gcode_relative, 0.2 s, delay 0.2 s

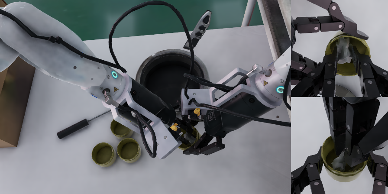R 336 3 94, -15 57 -81, 99 6 -14, 61. L 340 0 106, -8 -54 -84, -55 73 -41, 22. Camera 149 -2 701, 44 17 -88, 8 -99 -15

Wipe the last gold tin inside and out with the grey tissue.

T1 G91 G1 X0.0 Y0.0 Z0.0 A-0.1 B0.1 C0.1 S49.6
T2 G91 G1 X-0.2 Y-0.7 Z-0.2 A0.0 B-0.2 C-0.2 S11.0
